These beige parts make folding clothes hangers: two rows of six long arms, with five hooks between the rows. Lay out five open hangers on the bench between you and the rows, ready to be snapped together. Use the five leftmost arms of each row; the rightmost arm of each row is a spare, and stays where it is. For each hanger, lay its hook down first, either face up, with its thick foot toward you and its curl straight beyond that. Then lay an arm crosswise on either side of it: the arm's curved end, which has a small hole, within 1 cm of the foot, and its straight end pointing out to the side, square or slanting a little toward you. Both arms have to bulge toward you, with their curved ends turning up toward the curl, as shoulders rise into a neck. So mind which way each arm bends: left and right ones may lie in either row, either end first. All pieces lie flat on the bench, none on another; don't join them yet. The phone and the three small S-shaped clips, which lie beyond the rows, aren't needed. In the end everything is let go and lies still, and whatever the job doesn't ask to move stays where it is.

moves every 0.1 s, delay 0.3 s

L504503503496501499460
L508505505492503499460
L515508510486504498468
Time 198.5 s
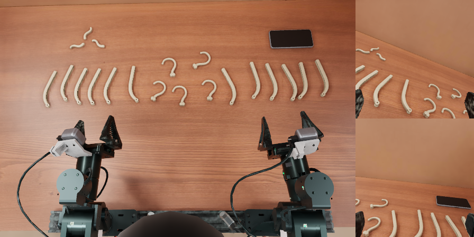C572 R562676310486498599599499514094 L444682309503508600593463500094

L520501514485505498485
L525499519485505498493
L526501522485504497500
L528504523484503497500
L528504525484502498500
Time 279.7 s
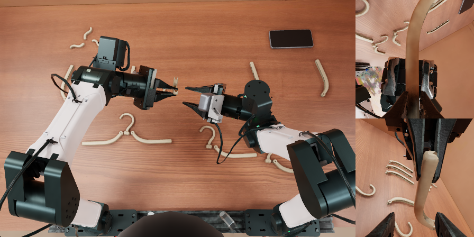C572 R500687328405511529520449584038 L496680327586550508520452585011

R493508510495504500500
R494508509495504500500
R494510508495504500500
R495510509495504500500
R496510508495504500500
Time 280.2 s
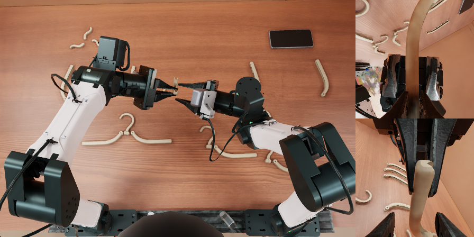C572 R496687330405510530521450584038 L496680327586550508520452585011

R497509508496504500500
R498509506496504500500
R500509506497504500500
R500508506497503500500
R501509506497503499500
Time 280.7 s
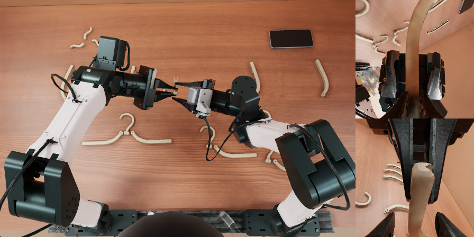C572 R494687331405511530521452585038 L496680327586550508520452585011

R501509505497503499500
R501507504497503499500
R500505503
R500503502
R500502500
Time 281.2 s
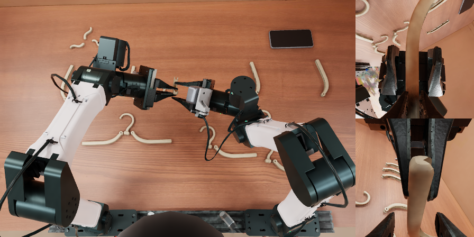C572 R494689332406511532523453585038 L496680327586550508520452585011

hold
hold
hold
hold
hold
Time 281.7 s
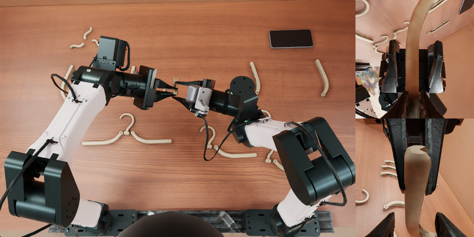C572 R494689333406512533524455586038 L496680327586551508520452585011

hold
R500499500501500500461
R500499500501500501461
R500499500501500501485
R500499500501500500490
R500499500501500500490
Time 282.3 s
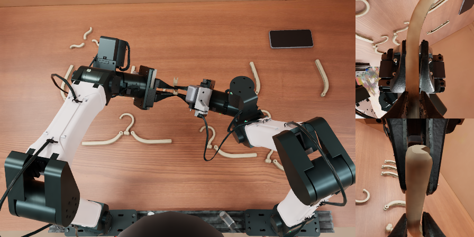C572 R494690333406512533524455586011 L496681327586551508520452585011

R500499500501500500490
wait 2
L500500499499500500530
L500500499500500500530
L500500500500500500519
L500500499
L501499499
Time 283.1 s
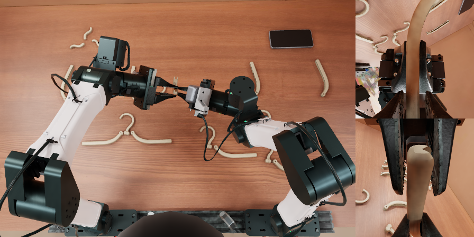C572 R494689333406512533524454586011 L496681327586551508520452585039

L500500500
R502500499 L496497499
R503500499 L492494499
R507500497 L484488499
R510499496 L480482501503501499500
R514499493 L479474504507502498500
R519498492 L480471506509503497500
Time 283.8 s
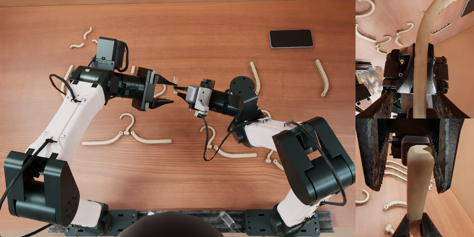C572 R494689333406512533524454586011 L493682325585552506520457588039

R518491492500501499490 L485475511514504499500
R514486491499502498490 L490480516518505502500
R514491489496504495490 L489490517519507507500
R517499490494507492490 L484499516519507511500
R521507491492510489490 L477508518520508513500
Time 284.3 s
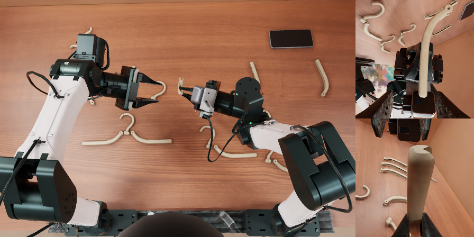C572 R498688331407514535525455586011 L485676326585553508521453586039

R523510493493511488490 L473512519520509515500
R524508495494511487490 L471513520519510516500
R525508496494511486490 L471513521520511517500
R525506498496510486490 L471513521519512517500
R524501501498510486490 L470513521518513517500
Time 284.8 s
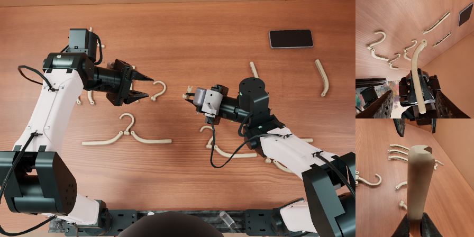C572 R504690326414533539527465590011 L476681330577563511536444575039

R523498503498509485490 L469514520517513517500
R522495505499508485490 L469514520517514517500
R522495504500507484490 L469514520516515518500
R522497503499506483490 L469513521515515518500
R522501501498505482490 L468514520514516518500
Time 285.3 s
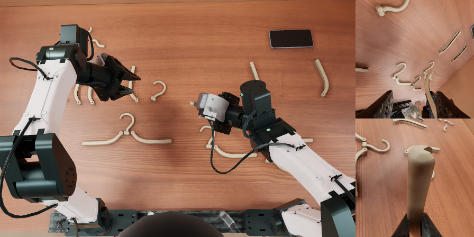C572 R512696322427555541529471591011 L467689336567574512554441561039

R522503501498505482490 L468514520513516518500
R522505499497504481490 L468514520512516518500
R521507498496502480490 L467514520511517518500
R520509498496501480490 L467514520510517518500
R521513498495500479490 L466514520510518517500
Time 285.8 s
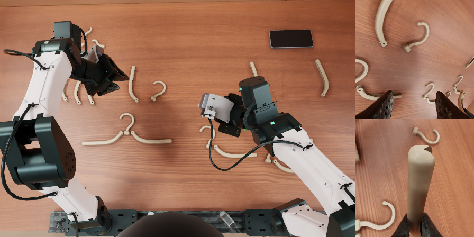C572 R521700320446575538529474592011 L456697341553584512574447542039

R522515496494500478490 L467514520509518517500
R522515497494499478490 L466513520508518517500
R521514497495498478490 L466513520507519518500
R522515497495497478490 L466513520506519518500
R522516496495497478490 L466514520505520517500
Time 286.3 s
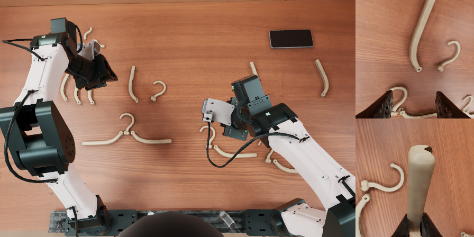C572 R530706316472592528522478595011 L443706347537592509590462520039

R522517496494496478490 L466515519504520517500
R521520496494495477490 L468517518503520517500
R520521496494494477490 L470518517503520517500
R520524495493494476490 L473519514501520516500
R519524494492494477490 L475519513500520515500
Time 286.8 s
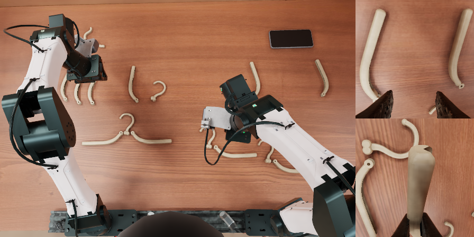C572 R537714313498599517512484598011 L432715353521598505598479498039

R514516497495495483490 L481511512501515512500
R512513498495495485490 L484508510501514511500
R510512498495495486490 L487506511502512510500
R509511497496496488490 L490505511502510508500
R508509496496497491490 L493504509501508506500
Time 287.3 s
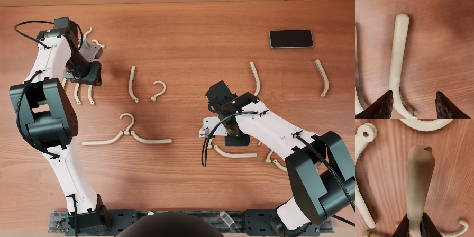C572 R542723310522597508501491600011 L426724353508600497597492478039

R508506496497497493490 L495503508501507505500
R506505497497498494490 L496501509502505504500
R505503497497498496490 L497498510503504503500
R504501498498499497490 L498497510503503503500
R504500498498499498490 L498497509502502502500
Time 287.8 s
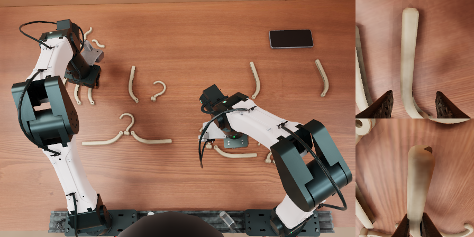C572 R544726309531595506497495600011 L423727353502600495595497470039

R503500498 L498497509502502502500
R503500498498499498490 L499497509503501502500
R503504499 L500500507502501502500
R502507500 L500504505
R502509499 L501506504
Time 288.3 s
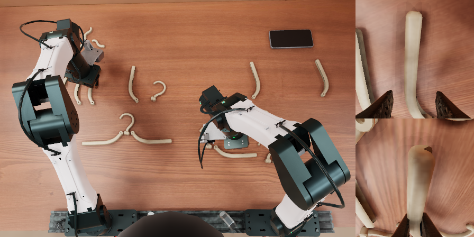C572 R545727309533594505496497600011 L423727354501600496595498469039

R503510499 L501508502
R503511498 L501509500
R505509496 L502507499
R506508494 L502507497
R506508494 L502508496
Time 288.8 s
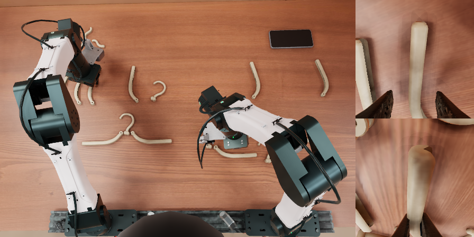C572 R544729310533594505495496600011 L422729356499600499595500468039

R506508494 L502508496
R506507493 L502507495
R506506493 L502506495
R506505493 L503506495
R506505493 L502506495
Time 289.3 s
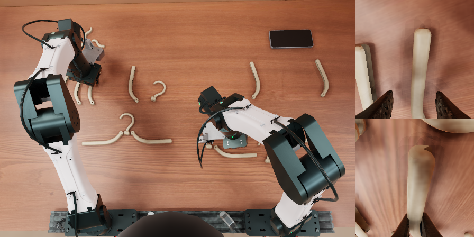C572 R544730310533594505495496600011 L422729357499600499595500468039

R504504495 L503506495
R502502498 L502505495
R502501500 L502504495
L501503497
hold
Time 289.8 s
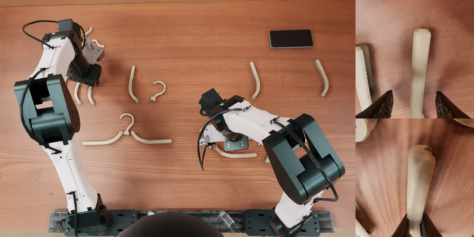C572 R545731308534594504494498600011 L422730356499600499595500468039

hold
hold
R502499499 L500500500500500500461
R502498498 L500500500500500500461
R502498498 L500500500500500500487
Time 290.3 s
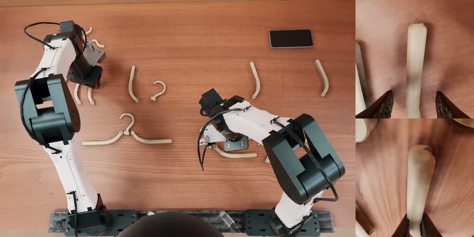C572 R545731308534594504494498600011 L423731356500600498595500468039

R503498498 L500500500500500500490
R503499498 L500500500500500500490
R503499498 L500500500500500500490
R503500498
R503500498
R503500498500501500529
R503500498500501500529
R501499499500501500520
R497497501
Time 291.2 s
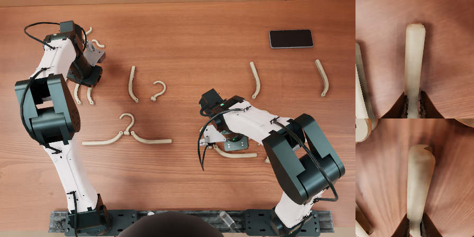C572 R546731308534594504494498600014 L423731356500600497595500468011

R497497502
R497498502
R493489508504502503500 L499485507504500500490
R490481513506503505500 L498470513507499501490
R490474513507509507500 L498463513507497501490
R492469511507515509500 L499456513508496501490
R497466508506520511500 L504453513508494501490
R501465508505523512500 L509450512508493501490
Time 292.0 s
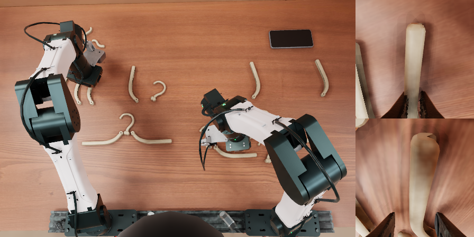C572 R547730308534594504496497600038 L423730356500600497595500468011

R505461509506524513500 L519453511509492501490
R509460510506525513500 L526458509509491500490
R513459511506524513500 L532465504507491500490
R514459512506523513500 L535473497505490499490
R507470509505517511500 L525479496504491499490
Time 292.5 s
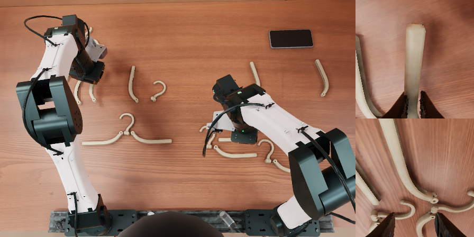C572 R551715310527596501524492597038 L429723356499600498596500472011

R507471509505516510500 L525481495503491499490
R510469507504518511500 L528481496504490499490
R515464509505521512500 L535480496504490499490
R514463511507523512500 L539479497505490499490
R510469509506522512500 L538478498506489499490
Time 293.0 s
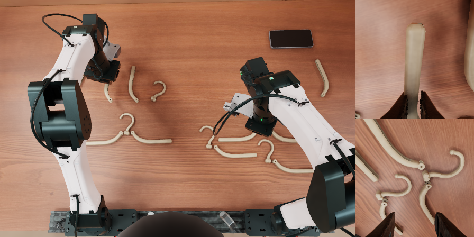C572 R559704312518598498549492587038 L441722353500600496598499478011

R507475506505523512500 L537478498506488499490
R503481504504521511500 L537478500506488498490
R501485503504519511500 L537479501506488498490
R497489502503514509500 L538481501505488498490
R496492501502511507500 L539481502505488498490
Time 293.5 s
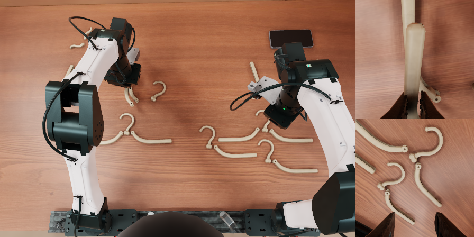C572 R567695314508600499572495569038 L458722350500600496599500485011

R494492502502507506500 L539482503505488498490
R495492502502505505500 L540483505505488498490
R495492502502503504500 L540485507505488498490
R495492502502502504500 L540489505504488498490
R495492503502502504500 L539494502502488498490
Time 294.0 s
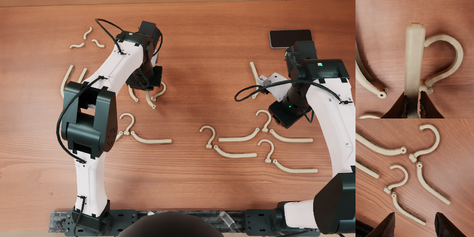C572 R568695314504600498580498560038 L475721348500600497600500493011

R495492503502502504500 L538496500501488498490
R496493503503502503500 L536497501501488498490
R498495502 L534498502502489498490
R499497501 L528501501501489498490
L524504500501489499490
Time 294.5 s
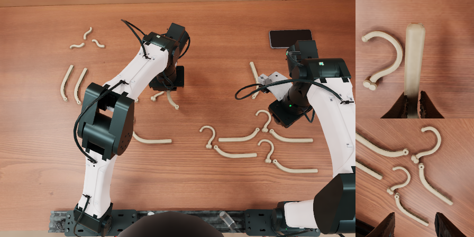C572 R567694314501600499581500559038 L491721346501600499600499502011

L515501503501491499490
L511501503501491499490
L510501504501492498490
L508501504501493498490
L507502504501495499490
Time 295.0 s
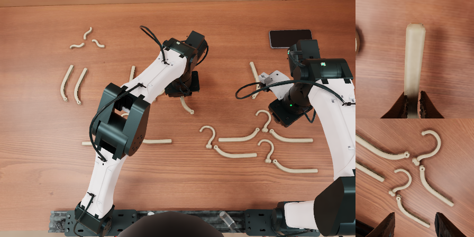C572 R566693314500600500582500558038 L499725343500600497599500510011

L505499504501496499490
L504497505502497499490
L504495506502497498490
L504494505502497498490
L503494505502497498490
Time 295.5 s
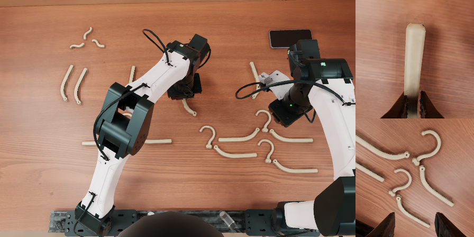C572 R566693314500600500582500558038 L500728343500600496599501514011

L503494505502498498490
L503498504
L503501504
L503504503
L502506500
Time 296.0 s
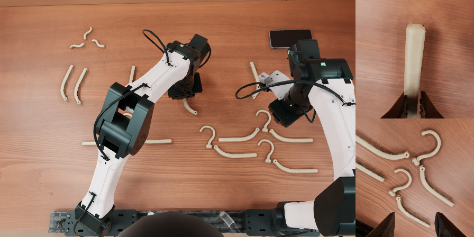C572 R566693314500600500582500558038 L501728343500600497599500516011

L502509499
L501509497
L501509496
L502508496
L501507496
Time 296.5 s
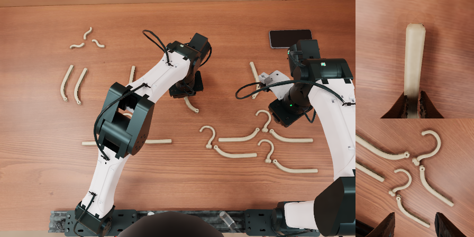C572 R566693314500600500582500558038 L502729345502600499599498516011

L501506496
L500504497
L500504497
L500504497
L500504497
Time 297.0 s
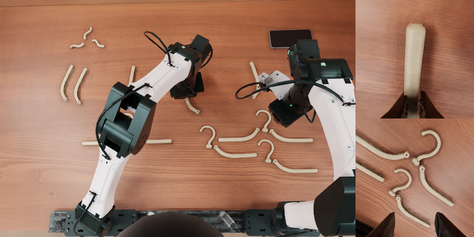C572 R566693314500600500582500558038 L502730345502600499599499516011

L500504497
L499503497
L499502498
L499502498
L499501499
L499501499
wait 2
L499501499499500501530
L499500500500500501530
L500500501500500500519
L500498501
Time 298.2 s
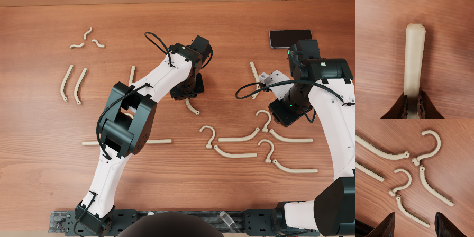C572 R566693314500600500582500558038 L502731344501600498599499516020

L500498501
L500498501
R499501500500504500500 L504484507504501498500
R497503499500509500500 L507470512506503497500
R497503499499509500500 L507469513507503496500
R495506498499515500500 L506465514508509496500
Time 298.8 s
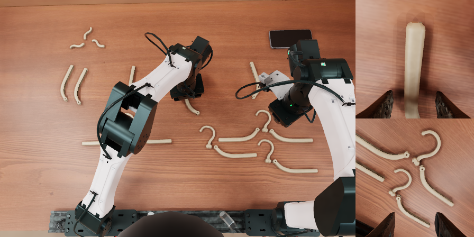C572 R566693314500600500582500558038 L502731344501600498599499516039

R493510497499521500500 L502463511507515497500
R490514496499525500500 L490460515507520498500
R487518493498528501500 L479460520508523497500
R487519491497527501500 L469468523507524498500
R488518491498526501500 L460477523505523499500
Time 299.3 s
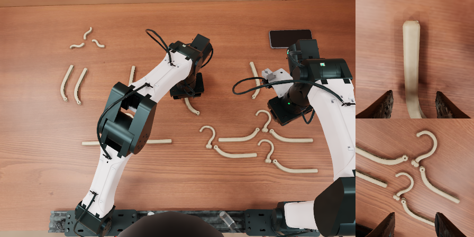C572 R565693315500600502592499540038 L502728344500600496600500506039

R490516492498522500500 L463485517504520500500
R489517492498524500500 L469493511503520500500
R488518492498526500500 L474499507501520500500
R487520491497528501500 L482497507502517500500
R488520490497529501500 L487498506502513500500
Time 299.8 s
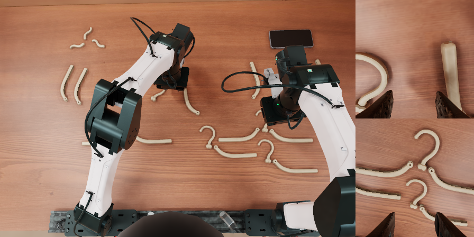C572 R561698314500600502599500511038 L489727349500600496599499483039

R488521490497530501500 L492497504502509500500
R487521490497530500500 L494496503502505500500
R487521490497531500500 L494495503502503500500
R487522490497531500500 L494495503
R488523489496531500500 L495494504
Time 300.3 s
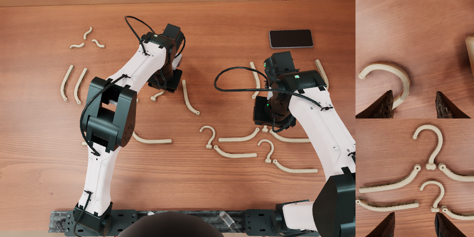C572 R557703313500600502597501476038 L485728350499600496595499469039

R489523488496531500500 L495494504
R489524488495531500500 L496499503
R489525488495531500500 L497503503
R489526488495531500500 L499505501
R489528487494531500500 L500505501
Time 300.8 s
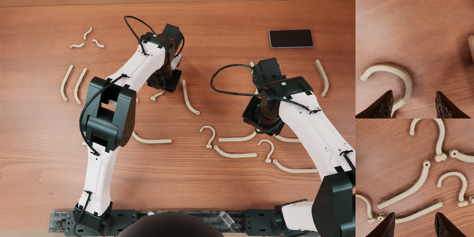C572 R552707312499600504582503443038 L484729351500600496595499468039

R490529487494531500500 L499504500
R490529487494531499500 L499503500
R491530486494531499500 L499502500
R491532486494531499500
R494533486494531499500
